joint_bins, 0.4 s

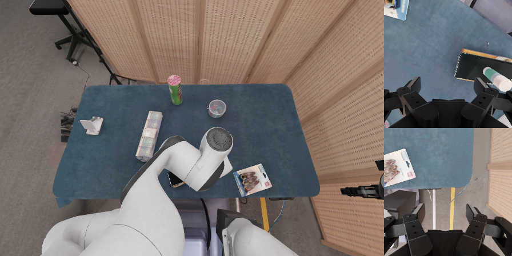R joints -28 -37 -21 -150 -14 116 -92, 230 -533 304, 2 -2 -100, 14 -99 2, 64. L joints 16 -20 -65 -152 -25 140 68, 289 -39 153, 1 3 -100, -64 77 1, 85. Camera 149 0 854, 38 6 -92, 15 -99 -1

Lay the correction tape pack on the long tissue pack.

128 128 127 128 128 128 128 190 160 184 90 145 216 139 107 255
